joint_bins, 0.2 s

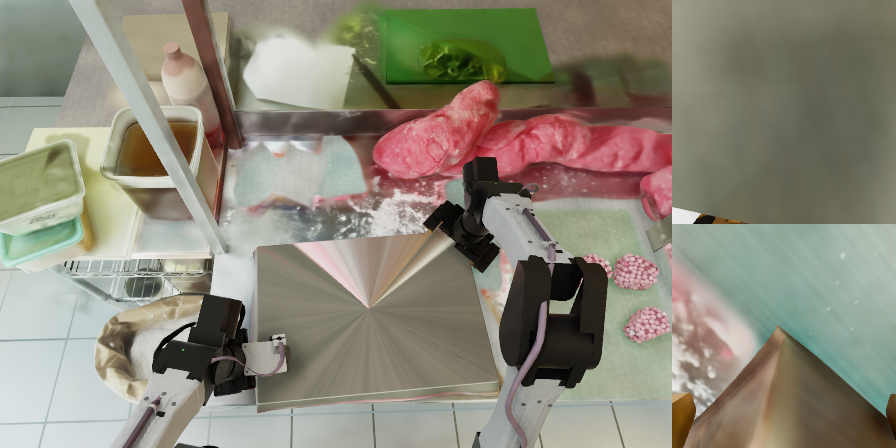R joints -3 122 89 -50 -2 40, 426 -242 19, 12 4 -99, -68 -73 -11, 94. L joints -10 67 30 -41 8 71, 190 174 25, 17 -16 -97, -98 -15 -15, 0. Camera 58 7 851, 45 0 -89, -1 -100 -1

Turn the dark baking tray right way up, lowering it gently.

122 117 112 127 127 126 255 117 110 119 121 127 120 0
